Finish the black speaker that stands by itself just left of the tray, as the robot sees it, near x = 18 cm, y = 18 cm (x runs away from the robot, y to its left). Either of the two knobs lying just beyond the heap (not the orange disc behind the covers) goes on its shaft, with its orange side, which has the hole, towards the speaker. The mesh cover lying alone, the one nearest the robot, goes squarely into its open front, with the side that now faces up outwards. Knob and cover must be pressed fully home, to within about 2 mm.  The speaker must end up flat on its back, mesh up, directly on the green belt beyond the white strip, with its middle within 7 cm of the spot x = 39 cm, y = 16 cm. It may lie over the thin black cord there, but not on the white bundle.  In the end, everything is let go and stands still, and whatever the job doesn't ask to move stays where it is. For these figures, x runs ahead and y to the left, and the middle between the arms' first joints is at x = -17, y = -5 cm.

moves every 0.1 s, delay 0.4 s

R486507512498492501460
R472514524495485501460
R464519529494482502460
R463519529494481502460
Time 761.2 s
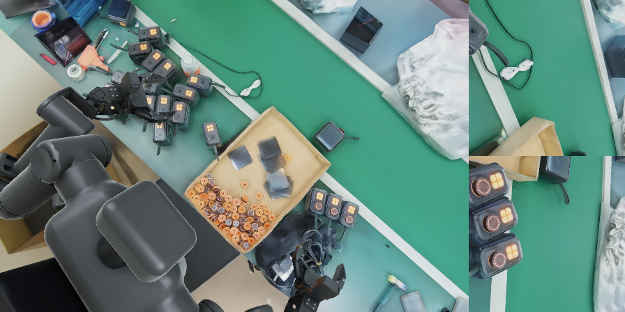C581 R565750218550558564579500438108e463736148 L450749336578557526532500405109e349713254

R463518528493481502466e520486478
R463519528493481502477
R464519529494481502488
R465518529494481501500
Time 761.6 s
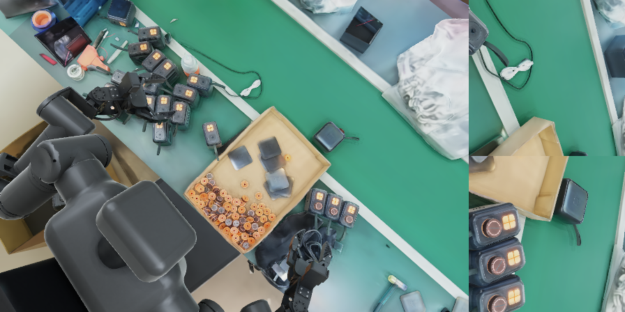C581 R555755228537563569589497455067e465733142 L450749336578557526532500405109e349713254

R465517529494481501500
R465516529494481501500
R466517528494481501500
R466517528494481501500
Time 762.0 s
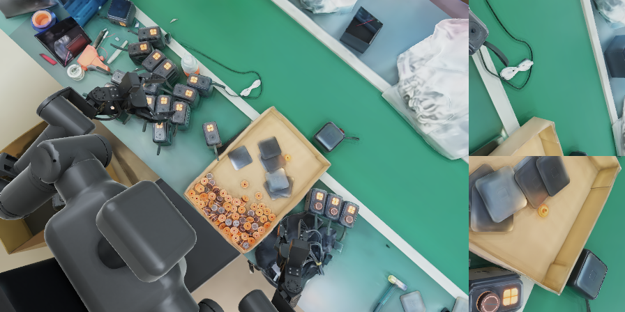C581 R540762239517570570598497480039e475729136 L450749336578557526532500405109e349713254

R467521528493482501500
R468523528493482500500
R469527527492485498500
R471531525492488497500
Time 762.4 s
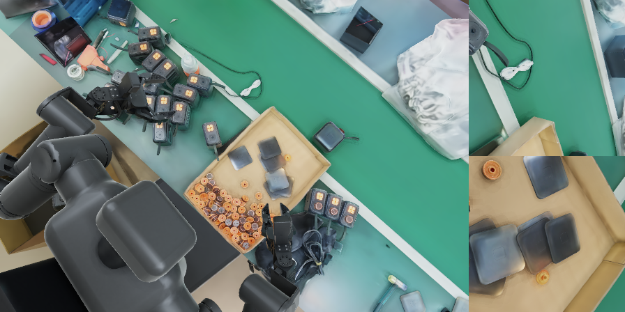C581 R526769250497575566600498507038e491727138 L450749336578557526532500405109e349713254

R473528523493489497500
R477525519493491498500
R483519515495493498500
R486516512496494498500
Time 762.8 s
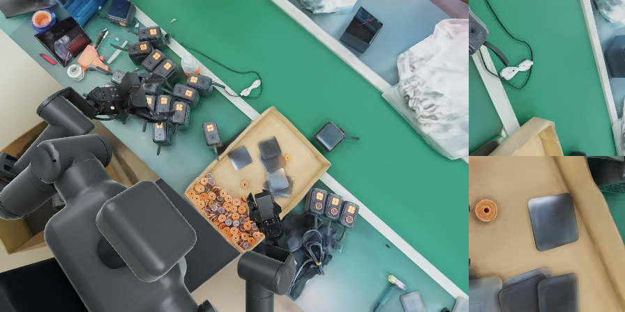C581 R513780261484582555596499529038e505728148 L450749336578557526532500405109e349713254

R492511508497496499500
R494506505498497500500
R499503503
hold
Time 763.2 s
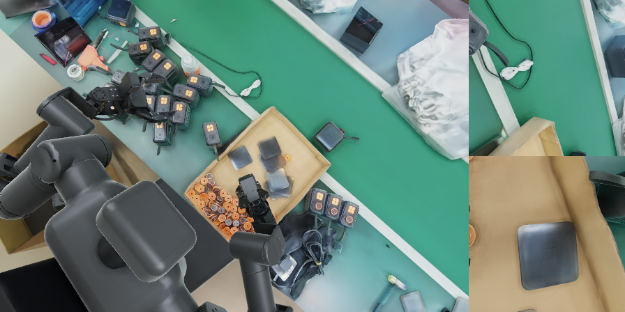C581 R505790268481587545592500539038e510731160 L450749336578557526532500405109e349713254

hold
hold
hold
R500507501
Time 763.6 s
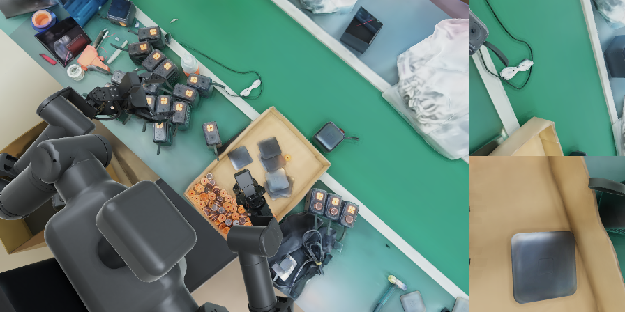C581 R503792269480588543591500542038e512731164 L450749336578557526532500405109e349713254

R499514502
R499516500 Le489488508
R498515499 Le486484511
R499512499 L504502495492501500460
R499510498 L513500491485501497460
R499507499 L518494494485501495460e504517536
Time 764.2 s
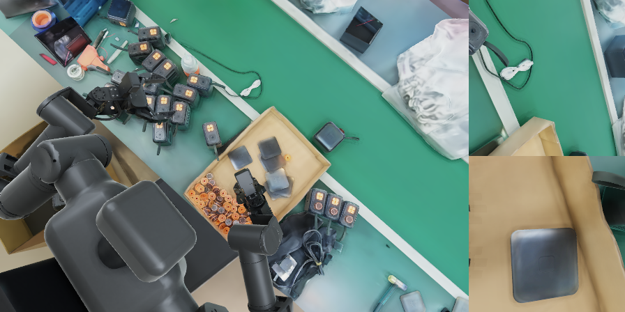C581 R503795270480588543590500543038e511732164 L450749336578557526532500405109e348714255

R499505499 L518495494484500496460e506516538
R499502499500501500474 L515497495484500497472
R499501499500501500474 L517495495484501496482
R500500500500500500480 L517496495484501496492
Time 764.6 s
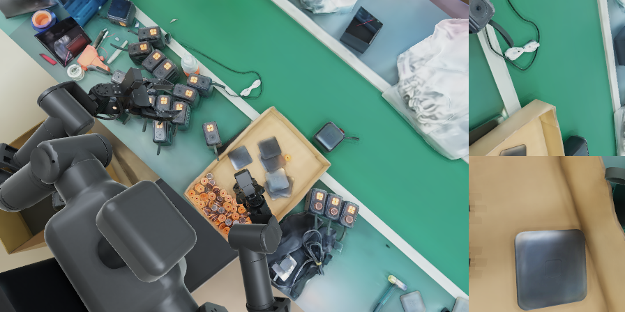C581 R503799270480588543590500543038e510732164 L453750332580558516530484406082e348716262

R501500500500500499488 L517495495484500496500e511510533
R500483500505500503488 L517495495483500496500e506503531
R499467500509500506488 L514499494483501498500
R503459501511501507490 L515499493483501497500
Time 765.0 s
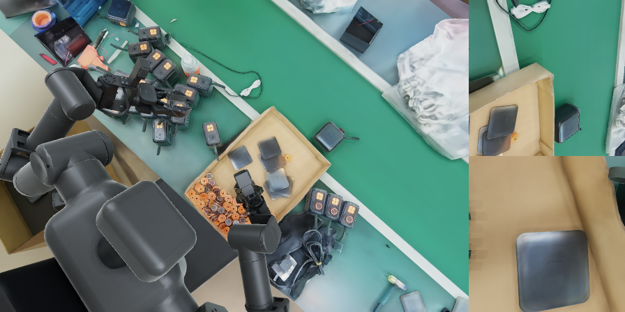C581 R503800270480588543591500542025e509733163 L460750328582557500528459413047e354724275

R501459503511501508490 L516497492483501497500e497493524
R501465506512501509490 L516498492482501497500e488484525
R500470509514501510490 L513503491481501499500
R500475510515501511490 L513504490481500499500
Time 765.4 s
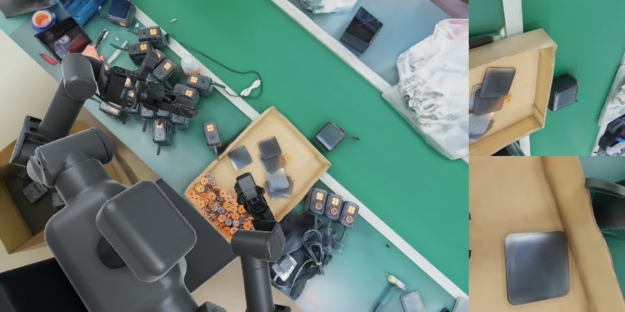C581 R502791271475583550590501543025e508731158 L467748324585550485524437426046e359728285

R501478512515501512490 L514501492482500498500e495489519
R501478513515501512490 L514500492482500498500e495488520
R501478514515502512490 L512503491482501499500
R500477515515502512490 L513503491481501499500
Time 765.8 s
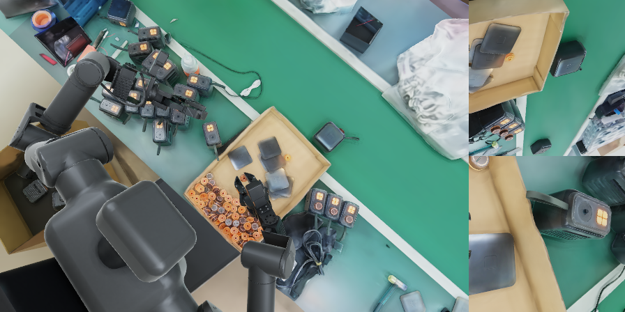C581 R501776275465567565590505543025e504731152 L474747320587540472519419444046e360726293

R499477515515501512490 L515500493481500498500
R499477515515501512490 L514501493482500499500
R500477515515501512490 L514502493481500499500
R500477515515501512490 L514502494481500499500
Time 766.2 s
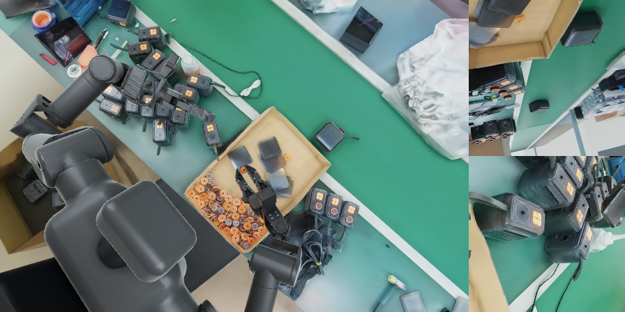C581 R501766281456544578589510544025e497733150 L480746315589526462513407467046e361725299

R500477516515501512490 L515502494482500499500
R499477516515501512490 L515502494482500499500
R500475516515501511490 L515502494481500499500
R501477515514500510490 L513503495483501499500
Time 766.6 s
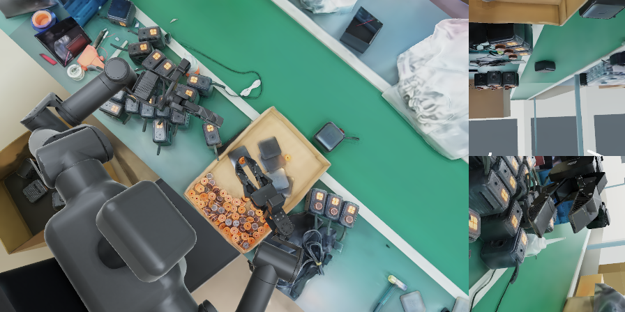C581 R500755287451517585587515547025e490738155 L486745311589510455508401492046e365727303

R501480513513500509490 L511504496485500500500
R501486510508501507490 L507503499489500501500
R499492506505500504490e506500503 L504505500493500502500
R500496503503500502490e510498499 L501504503497499502500
